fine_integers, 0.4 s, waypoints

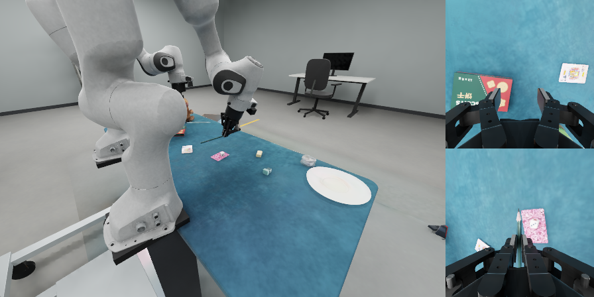R 383 -99 131, -7 40 -91, -3 -92 -40, 7. L 334 253 162, -1 -15 -99, -39 -91 15, 50. Camera -63 -669 450, 53 70 -49, 80 -60 0
38262,-9934,13113,-27299,193,990,662,33400,25339,16191,29278,-5941,271,5003

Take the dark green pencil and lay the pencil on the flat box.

39462,1023,14476,-25883,-664,1219,20,33323,11716,18453,26841,-1231,22,5000
